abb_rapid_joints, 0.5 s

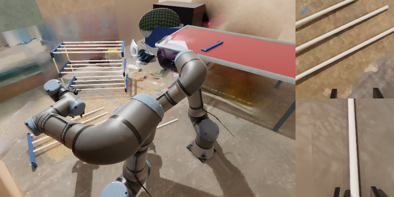R joints -29 -109 -115 -80 78 163, 337 -89 26, -9 -58 -81, -99 16 0, 39. L joints -69 -84 -113 -59 75 46, 529 290 247, 30 -16 -94, -45 -89 0, 45. Camera -271 322 926, 63 -45 -63, -58 -81 -1
T_ROB_R: MoveAbsJ [-29.3,-108.9,-115.0,-80.2,78.4,163.2], vmax, fine, tool0;
T_ROB_R: g_MoveTo 38.6;
T_ROB_L: MoveAbsJ [-69.4,-84.0,-113.2,-59.2,75.3,45.6], vmax, fine, tool0;
T_ROB_L: g_MoveTo 45.3;

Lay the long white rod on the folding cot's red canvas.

T_ROB_R: MoveAbsJ [-29.3,-109.4,-115.5,-79.2,78.4,163.2], vmax, fine, tool0;
T_ROB_R: g_MoveTo 0.2;
T_ROB_L: g_MoveTo 44.7;
